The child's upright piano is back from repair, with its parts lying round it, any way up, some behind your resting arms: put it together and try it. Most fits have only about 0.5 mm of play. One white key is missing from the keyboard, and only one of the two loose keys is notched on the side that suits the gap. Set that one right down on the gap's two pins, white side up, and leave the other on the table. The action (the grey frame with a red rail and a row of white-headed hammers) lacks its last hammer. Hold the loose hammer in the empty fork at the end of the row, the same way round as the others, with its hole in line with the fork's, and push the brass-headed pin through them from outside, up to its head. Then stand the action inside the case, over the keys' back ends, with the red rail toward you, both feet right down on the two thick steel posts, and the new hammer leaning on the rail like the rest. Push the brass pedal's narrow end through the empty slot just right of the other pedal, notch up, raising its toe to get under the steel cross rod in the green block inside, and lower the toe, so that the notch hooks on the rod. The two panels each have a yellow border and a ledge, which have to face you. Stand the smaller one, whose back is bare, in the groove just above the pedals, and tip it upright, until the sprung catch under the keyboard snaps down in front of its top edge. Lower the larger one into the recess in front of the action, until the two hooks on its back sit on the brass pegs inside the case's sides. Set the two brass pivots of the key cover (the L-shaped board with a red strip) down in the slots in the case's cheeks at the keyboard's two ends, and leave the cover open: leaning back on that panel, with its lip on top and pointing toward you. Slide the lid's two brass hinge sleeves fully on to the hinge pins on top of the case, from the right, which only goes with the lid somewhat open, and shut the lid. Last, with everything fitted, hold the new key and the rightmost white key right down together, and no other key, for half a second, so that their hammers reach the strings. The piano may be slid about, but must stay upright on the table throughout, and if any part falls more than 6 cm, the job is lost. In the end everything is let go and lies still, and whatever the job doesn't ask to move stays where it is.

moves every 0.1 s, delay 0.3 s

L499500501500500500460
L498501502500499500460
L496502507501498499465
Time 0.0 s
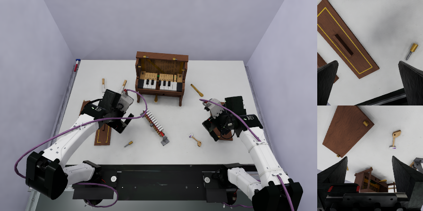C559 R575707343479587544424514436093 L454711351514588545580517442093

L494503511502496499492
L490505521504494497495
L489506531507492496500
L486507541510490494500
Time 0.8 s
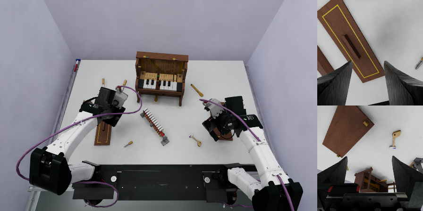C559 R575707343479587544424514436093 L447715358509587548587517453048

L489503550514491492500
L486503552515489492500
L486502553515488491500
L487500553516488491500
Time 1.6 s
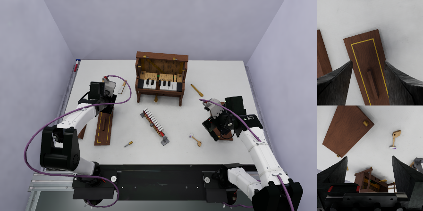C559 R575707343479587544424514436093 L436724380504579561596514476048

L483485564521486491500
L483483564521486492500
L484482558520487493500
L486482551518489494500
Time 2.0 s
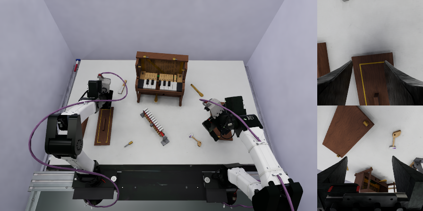C559 R575707343479587544424514436093 L431730391499575566599510489048

L488481545516491495500
L489480540515492496500
L490480535514493496500
L492481531513494497500
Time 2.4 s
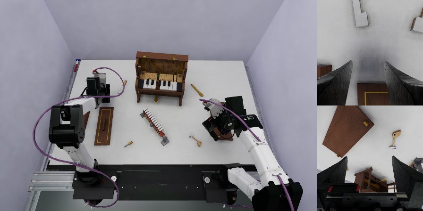C559 R575707343479587544424514436093 L427732402496569573600505500048

L492481528512494497500
L493481528511494498500
L492482528511494498500
L493482526510495498500
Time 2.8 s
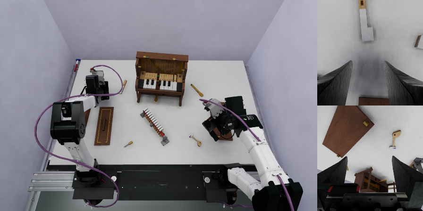C559 R575707343479587544424514436093 L425732407494565576600502506048

L493482524510495498500
L493482522510496498500
L494481521510496499500
L495481520509497499500
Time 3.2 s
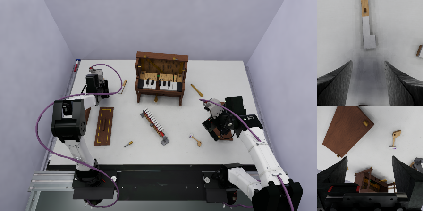C559 R575707343479587544424514436093 L424733410493564577600501509048

L496481519509497499500
L496481518509498499500
L497482518508498499500
L497482517508498499500
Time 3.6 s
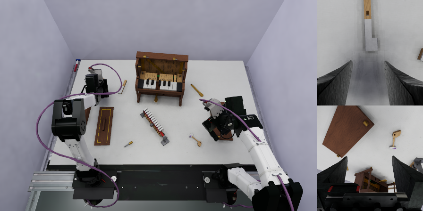C559 R575707343479587544424514436093 L423733411492563577599500510048

L497484515507498500500
L498488510505499500500
L498495505
hold
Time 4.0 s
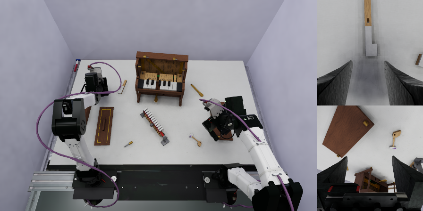C559 R575707343479587544424514436093 L423730414491560580599499511048

hold
L501502499
L501502499
L501501499
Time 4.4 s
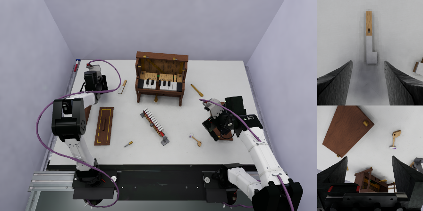C559 R575707343479587544424514436093 L422728416491557582599499512048

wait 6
L500501498
L500501498
L500502498
L500502498
L500501498
L502502499
L503503500
L504506503
L502510506500499500500
L503515509500498500500
L504514511
L504508512503498499500
L506502512505498499500
L506499512506499500500
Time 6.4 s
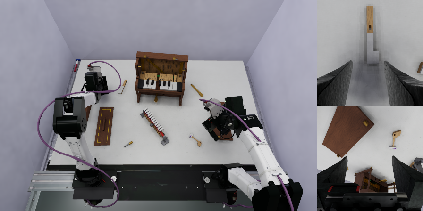C559 R575707343479587544424514436093 L421733416490560580599500513048

L507498512506499500500
L506500510505500500500
L506501509504500500500
L506500508504500500500
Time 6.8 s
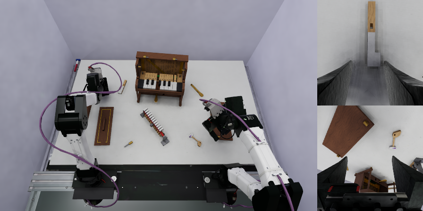C559 R575707343479587544424514436093 L421736417488560579599499515048

L506500507504500500500
L506498507504500499500
L506497507504500499500
L506497506504500499500
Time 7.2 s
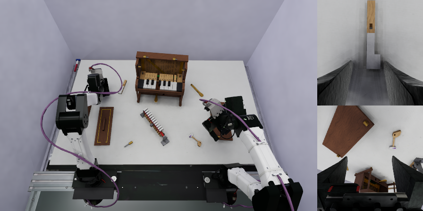C559 R575707343479587544424514436093 L421738417488560579599500515048

L506497506504500500500
L506497505504500500500
L506497505503501500500
L506498504
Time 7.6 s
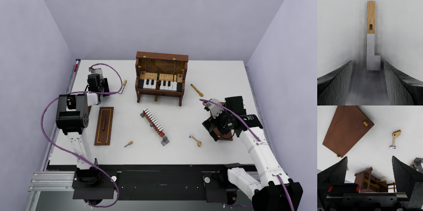C559 R575707343479587544424514436093 L421738418488559580599499516048

L504500502
hold
hold
hold
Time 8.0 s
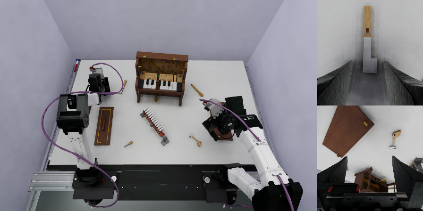C559 R575707343479587544424514436093 L423738419488557581599499515048

hold
hold
L500501499500500500460
L500501499500500500460
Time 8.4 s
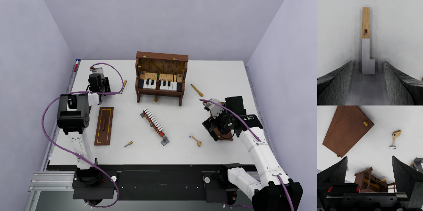C559 R575707343479587544424514436093 L423738420488557582599499515048

L500501499500500500464
L500501498499500500480
L500501498499500500480
L500501498499500500480
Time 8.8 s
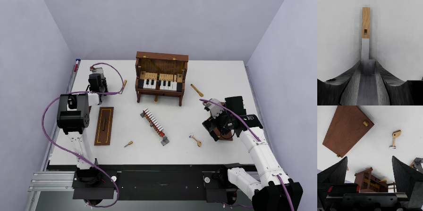C559 R575707343479587544424514436093 L423738420488557582599499515021

L500499499
L500498499
L500491498
L500485498
L500471496500501499490
L500458493500502498490
L506440486502507495490
L510425483506511493490
L516415477508515490490
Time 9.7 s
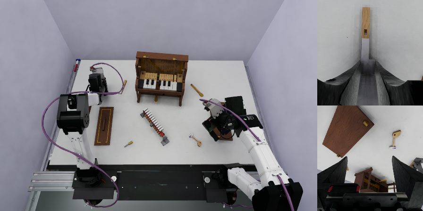C559 R575707343479587544424514436093 L423737419488558581599499515021

L520418470508519489490
L521431463505519489490
L524444460503519490490
L529461460500513495490
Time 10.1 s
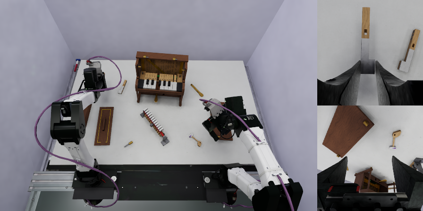C559 R575707343479587544424514436093 L427717416499553585600492506021

L534472461500507499490
L526484468
L530488469500497503490
L526489470501491506490
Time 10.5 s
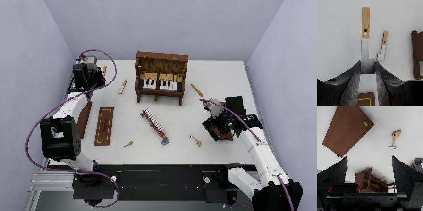C559 R575707343479587544424514436093 L433698408515545588598484492021

L519491473501489506490
L520485472503487507490
L516483473504484508490
L509488476503484507490
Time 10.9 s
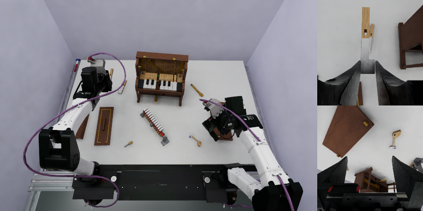C559 R575707343479587544424514436093 L445695400515546588599488490021

L511488474503484507490
L508487473503482508490
L504490476502484507490
L509488473503484508490
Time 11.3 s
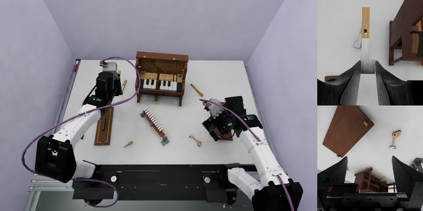C559 R575707343479587544424514436093 L456691393506542590600494496021

L507484474504481508490
L504483477504482508490
L511479476505483508490
L509479478505481509490
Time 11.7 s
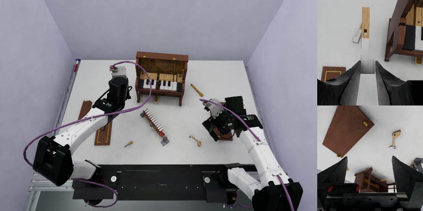C559 R575707343479587544424514436093 L463690387494541591600502506021

L506485480504482509490
L509487477503483510490
L505487476503481511490
L504485478503482510490
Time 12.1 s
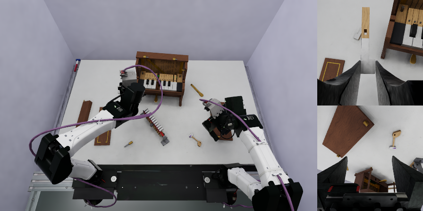C559 R575707343479587544424514436093 L472685380482535592598507516021

L503487479503484510490
L494492486501488509490
L491493493500492508490
L495495504497498505490
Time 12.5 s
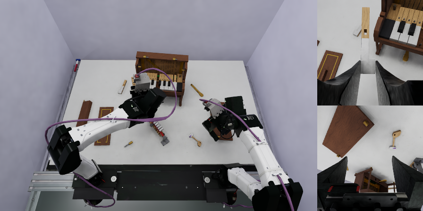C559 R575707343479587544424514436093 L481682374472532591596511526021

L502495514495503502490
L513497524492509499490
L522500531489514497490
L517500526491512498490
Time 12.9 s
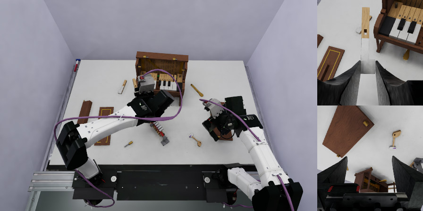C559 R575707343479587544424514436093 L484682373467531589594513530021

L522500526491515497490
L526501527490517496490
L522499525491515496490
L525499529491516495490
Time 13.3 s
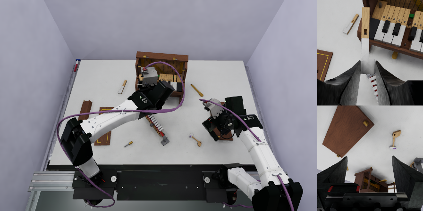C559 R575707343479587544424514436093 L489683380477540589597510521021

L525501528490517495490
L521499523492515496490
L518502521493513497490
L514505518493512498490
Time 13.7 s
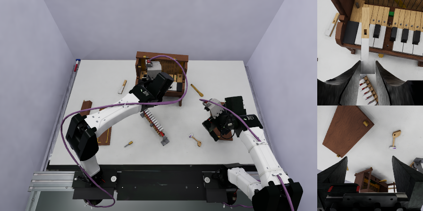C559 R575707343479587544424514436093 L497685388492549587600505507021

L510502515495509498490
L505505515497507500490
L499507511498504501490
L499506512500503501490
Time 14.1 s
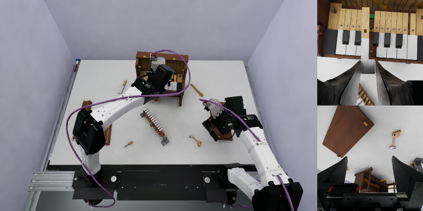C559 R575707343479587544424514436093 L504687394505555583600499495021

L498504511
L496504511
L495505510
L494508510
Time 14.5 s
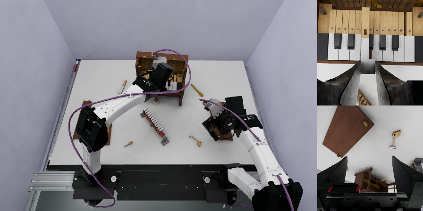C559 R575707343479587544424514436093 L506690396508557582600497492021

L493511510
L493512508499501503490
L493511508499501503490
L493509507499501503490
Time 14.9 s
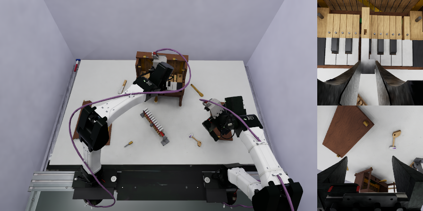C559 R575707343479587544424514436093 L507691398510556582600496491021

L493507506499501503490
L492506505499501503490
L492505504499500503490
L492504504499500503490
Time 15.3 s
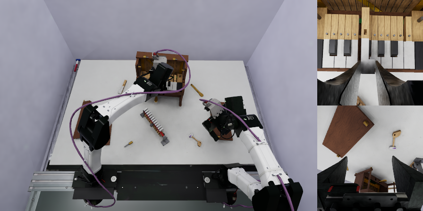C559 R575707343479587544424514436093 L507693399510556582599496491021

L492504504499500503490
L492504504
L495503502
L498502500
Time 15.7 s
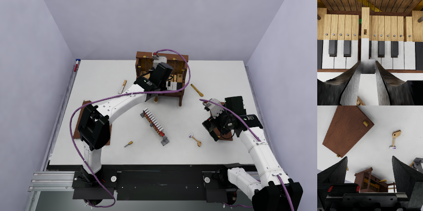C559 R575707343479587544424514436093 L507693400510556582599496491021

L500502498
L500502498
L500501498
L501500499
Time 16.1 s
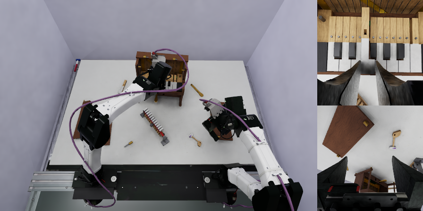C559 R575707343479587544424514436093 L505694401509557582600498491021

hold
hold
L499499500
L499500500
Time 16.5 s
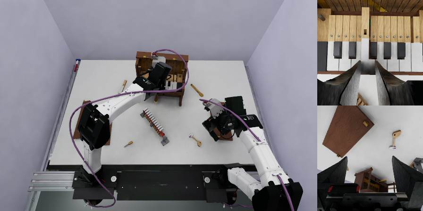C559 R575707343479587544424514436093 L505694400509557582600499490021

L501502499
L503503498501501500490
L503505498
L502507499
L503503500503500498490
L504501501504500498490
L505498501504501498490
L503497499503501498490
L502497498
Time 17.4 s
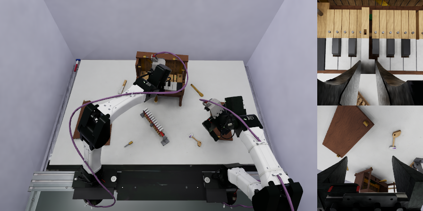C559 R575707343479587544424514436093 L504698400508558581600499491021

L501497497
L501497496
L500497496
L500497495
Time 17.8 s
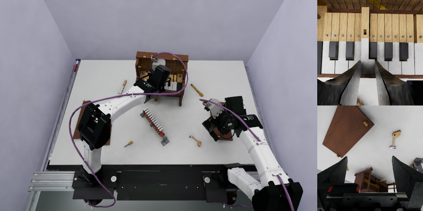C559 R575707343479587544424514436093 L505698401509556583600498491021

L500497496
L500496496
L501497496
L501497496
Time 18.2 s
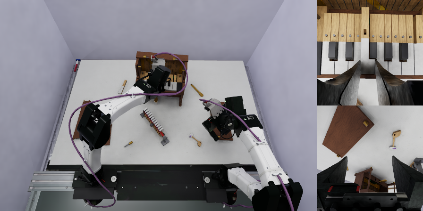C559 R575707343479587544424514436093 L505698401509555583600497490021

L501497497
L500497498
L500495500
L500495500
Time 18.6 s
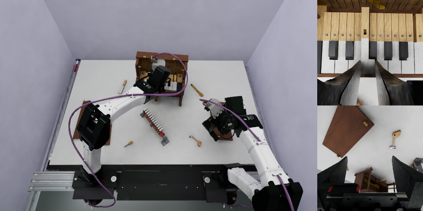C559 R575707343479587544424514436093 L505698401510555583599498490021

L500496500
L500496500
L501497500
L501497501
L501497503
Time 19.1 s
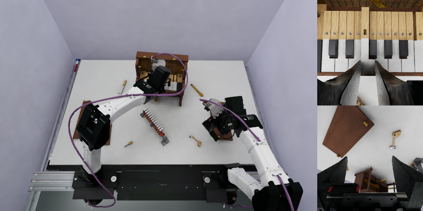C559 R575707343479587544424514436093 L505698400510556582599498490021

L501497503
L501497503
L501497503
L501498503
L501497503
L501498503
L501497503
L501497504
L500497506501499499490
L500497506
L500498505
L499502504
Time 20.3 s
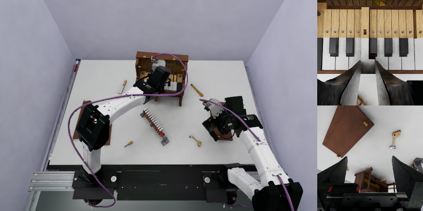C559 R575707343479587544424514436093 L505698400510556582599498489021

L498504503
L498504503
L498504503
L498504503
